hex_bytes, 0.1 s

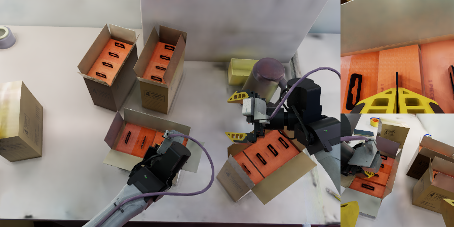R 183 647 350, -91 35 21, 10 -31 95, 84. L -5 816 325, -2 66 75, 90 33 -27, 1. Camera 1022, 3 87 48, 100 -3 0

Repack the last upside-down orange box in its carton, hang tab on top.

8008008008008008001AE7FD7F97F88087ED80BFFF
